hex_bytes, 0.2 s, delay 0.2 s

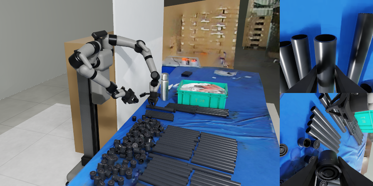R -29 664 1661, 65 59 48, 61 -78 12, 30. L 104 784 1823, -1 100 1, 36 0 93, 24. Camera 826, 0 34 94, 100 0 0

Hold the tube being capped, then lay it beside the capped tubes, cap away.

83C8608107D487875FCC980F7CE72482A8A865DE29
